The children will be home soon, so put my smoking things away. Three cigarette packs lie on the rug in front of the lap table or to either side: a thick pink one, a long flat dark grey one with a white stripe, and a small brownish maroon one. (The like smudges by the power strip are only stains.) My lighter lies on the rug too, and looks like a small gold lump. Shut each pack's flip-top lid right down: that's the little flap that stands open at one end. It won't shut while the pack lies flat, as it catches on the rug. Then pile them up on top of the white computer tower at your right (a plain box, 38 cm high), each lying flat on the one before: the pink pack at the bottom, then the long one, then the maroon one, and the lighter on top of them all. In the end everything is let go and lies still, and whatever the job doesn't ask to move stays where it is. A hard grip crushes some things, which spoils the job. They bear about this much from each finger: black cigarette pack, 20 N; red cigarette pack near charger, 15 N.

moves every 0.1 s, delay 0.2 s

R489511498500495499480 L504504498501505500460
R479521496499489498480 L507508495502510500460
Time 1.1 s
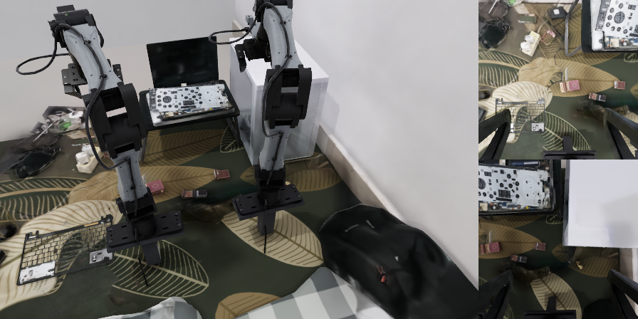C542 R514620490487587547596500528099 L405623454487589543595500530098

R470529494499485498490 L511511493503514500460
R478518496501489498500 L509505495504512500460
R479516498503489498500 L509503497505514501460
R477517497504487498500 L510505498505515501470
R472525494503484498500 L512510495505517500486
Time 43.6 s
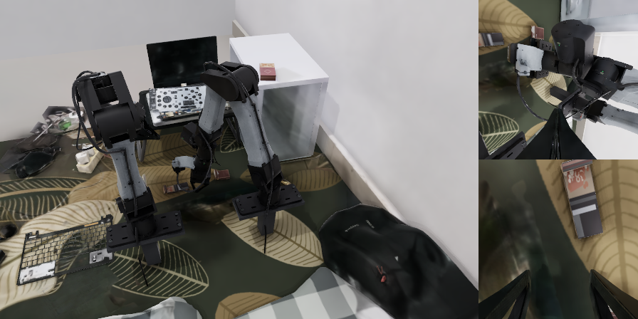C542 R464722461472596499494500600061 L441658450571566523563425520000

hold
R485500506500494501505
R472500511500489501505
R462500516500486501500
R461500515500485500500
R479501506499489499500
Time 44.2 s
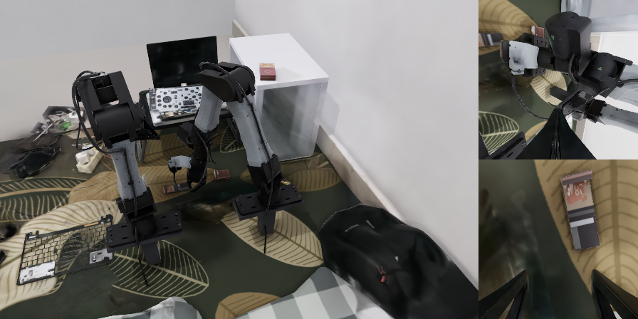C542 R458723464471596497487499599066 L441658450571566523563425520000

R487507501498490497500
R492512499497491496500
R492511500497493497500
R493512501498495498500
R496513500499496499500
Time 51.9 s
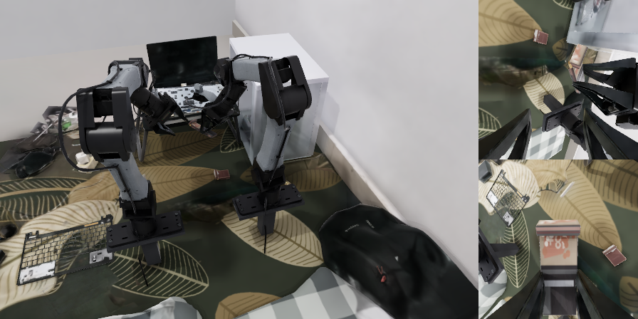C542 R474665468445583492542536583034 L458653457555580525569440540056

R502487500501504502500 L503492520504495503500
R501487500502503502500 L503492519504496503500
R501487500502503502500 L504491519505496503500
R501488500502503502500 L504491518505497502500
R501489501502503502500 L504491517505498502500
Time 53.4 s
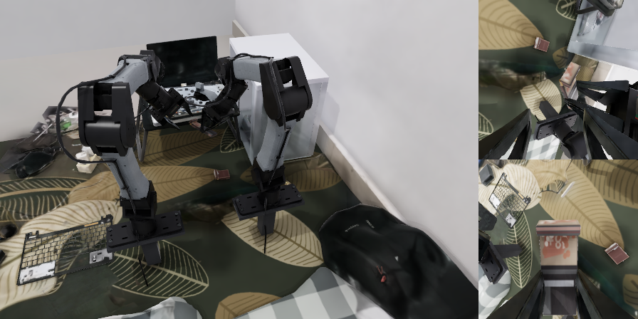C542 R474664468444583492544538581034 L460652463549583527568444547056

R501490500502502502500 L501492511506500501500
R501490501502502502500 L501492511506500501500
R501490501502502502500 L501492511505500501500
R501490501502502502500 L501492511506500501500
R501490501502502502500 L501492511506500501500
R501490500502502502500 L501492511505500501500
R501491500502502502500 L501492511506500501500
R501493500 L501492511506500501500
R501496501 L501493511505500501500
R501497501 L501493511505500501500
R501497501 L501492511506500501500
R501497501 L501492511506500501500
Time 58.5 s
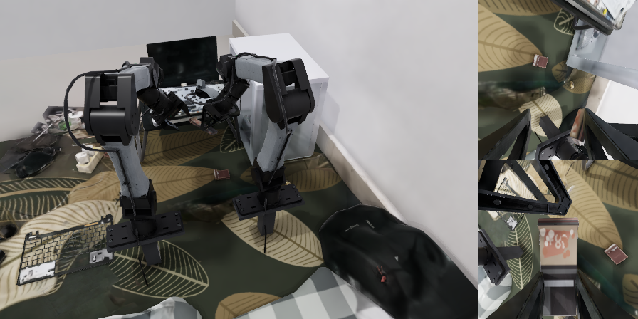C542 R474661468443582494545538581034 L457661474549581532568441544056

L493512493
L495514491
L500516489
L502515488
L504511490
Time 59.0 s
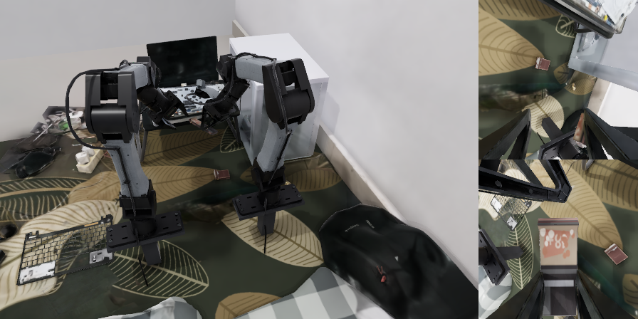C542 R474661468443582494545538581034 L455662474548581532569442544056

L504507491
L506506490
L507505489
L505505490
L503504492
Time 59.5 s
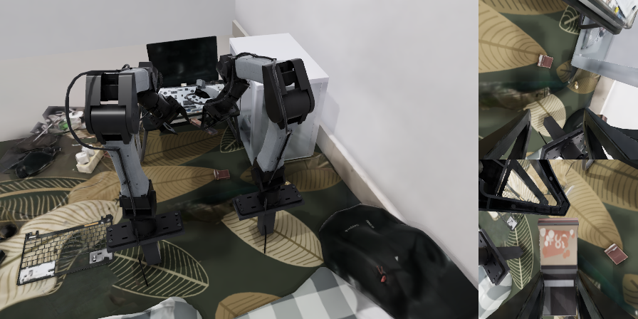C542 R475661468443582494545538581034 L456665473548582531569443544056

L503504492
L503504492
L503504492
L502504492
L502504492
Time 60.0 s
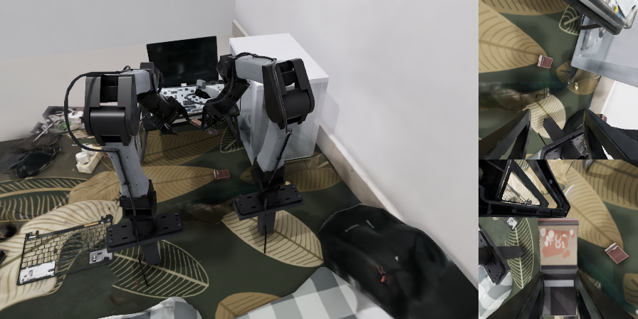C542 R475661467443582493545538581034 L457665472547582532569443544056

L502504492
L502504492
L502504492
L502504492
L502503492
R499499502 L502503493
R499499502 L502502494
R499499503 L503501494
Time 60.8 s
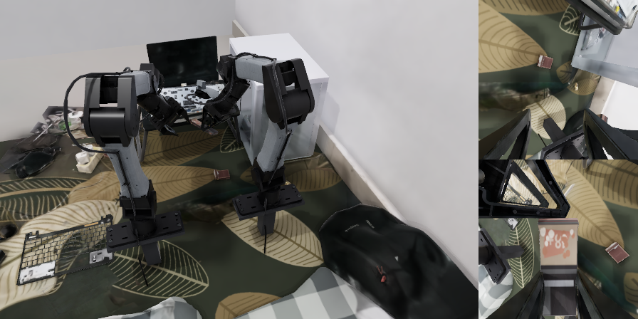C542 R475661467443582493545538581034 L457665472547582533569443545056

R499499502 L503500495
R499499502 L503500495
R499499503 L503500495
R499499502 L503500495
R499499502 L503499495
R499499502 L503499496
R499499502 L503499496
R499499502 L503499496
R499499502 L503499496
R499499502 L503499496
R499499502 L503499496
R499499502 L503499496
R499500502 L503499497
L503499498
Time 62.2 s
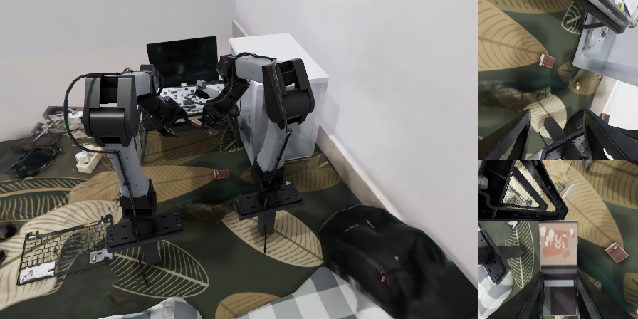C542 R475661467443582493545538581034 L457666471547582532569443545056

L502499498
L502499499
L504501497
L506502496
L506503495
L506502496
L506502496
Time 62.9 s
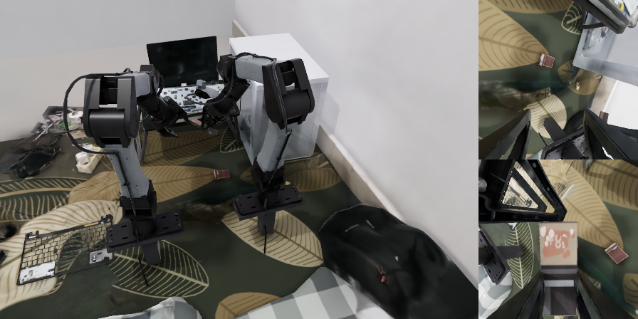C542 R475661467443582493545538581034 L457666471547582532569443545056

L506502496
L506502496
L505502496
R499499501 L505502496
R499499501 L505501496
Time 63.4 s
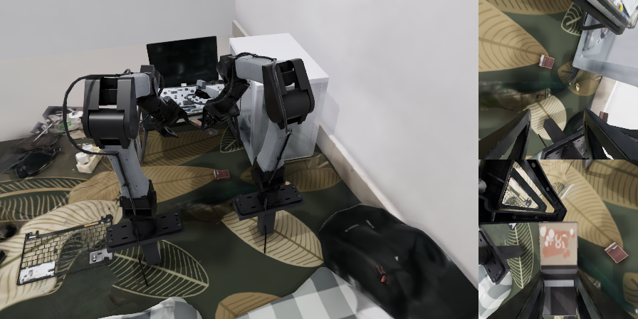C542 R475661467443582493545538581034 L457666471546582533568443545056

R499499501 L505501496
R499499501 L500499499
R499499501 L495496503
R500497503500501500500 L489488503
R502495505500502500500 L483481503
R510489510500507498500 L477474501
R519484514499511496500 L473470499
R530477518498517492500 L468466496500500500460
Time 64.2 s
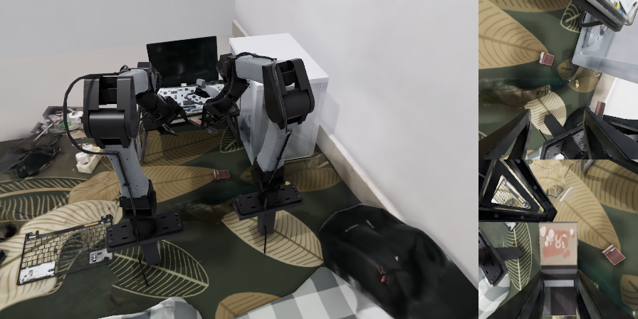C542 R474660469442582496545536582034 L455662470548582531569443545056

R539475519495521489500 L466462493500500501460
R543477515493522487500 L474473495500500502463
R543482511491521487500 L483486497500500502483
R538491504489518487500 L490497499
R537491502488518487500 L490499503
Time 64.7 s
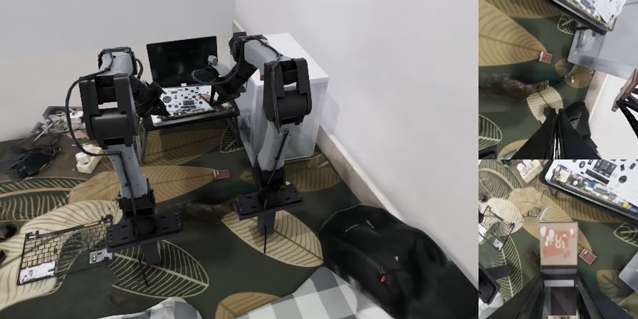C542 R483647484445582516563528573034 L447649467550581531568441545002

R538488503489519487500 L490499506502499502500
R537487503490519488500 L489498508503498503500
R538485502490519489500 L489498509503498503500
R538485501490519489500 L489498509503498503500
R536486500490519489500 L489498509503498503500
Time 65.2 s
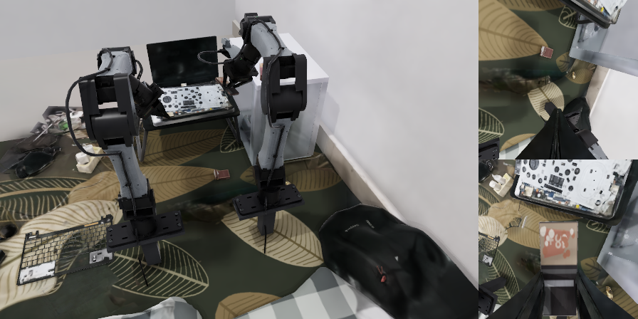C542 R493638493457586528579521557034 L447649465551581528568442545000

R537487500490520489500 L489498509503498503500
R538487500490521489500 L489498509503498503500
R537490498490520489500 L489498509503498503500
R539494501490520489500 L489498509503498503500
R541498503489522489500 L491499508502498503500
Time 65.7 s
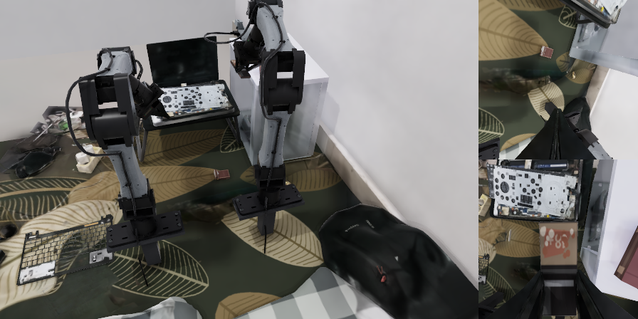C542 R504627502471588538591514538034 L447649465551581528568442545000

R537502502489520491500 L493501507
R537507504489520491500 L495502505
R535511504488518491500 L495502505
R532511504489517492500 L495502505
R529516502489515492500 L495502505
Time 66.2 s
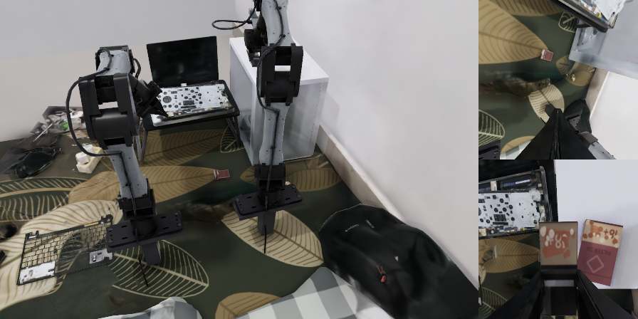C542 R515622511486590542598507517034 L446648466550581530568442544000

R524518496489512493500 L495502505
R521517494490511494500 L495502505
R519514494491509495500 L496502505
R516514493492507495500 L497501503
R513515492492506496500 L499500502
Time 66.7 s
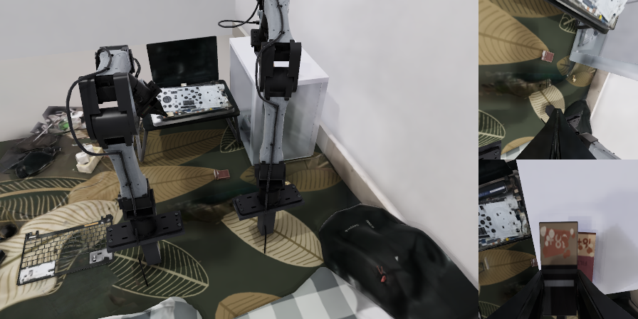C542 R522625517495592540600504504034 L445649467549582530568442545000

R511516492492505496500
R510519491491504496500
R511521490491504496500
R510520490491504496500
R510516489492504496500
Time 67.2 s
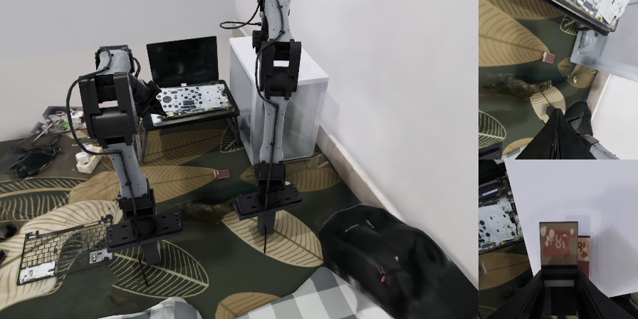C542 R523627518497592539600503501034 L445649467549582530569443545000

R509512489493504496500
R509511488493503497500
R509510487492503497500
R508509486492503497500
R508509486492503497500
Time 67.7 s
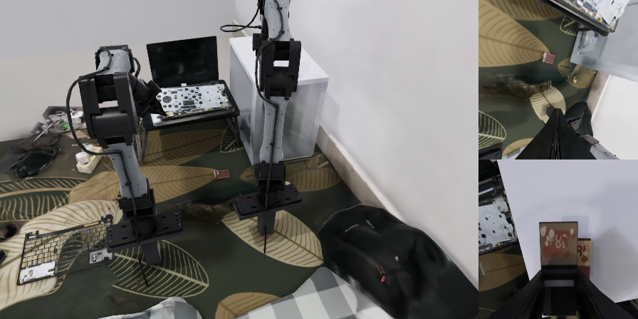C542 R524630519498592539600502500034 L445649467549582531569443544000

R508509486492503497500
R508509486492503497500
R508509486492503497500
R508509486492503497500
R507509487492502497500
R505508489493502498500
R502506492495501498500
R501505494497500499500
R501504495
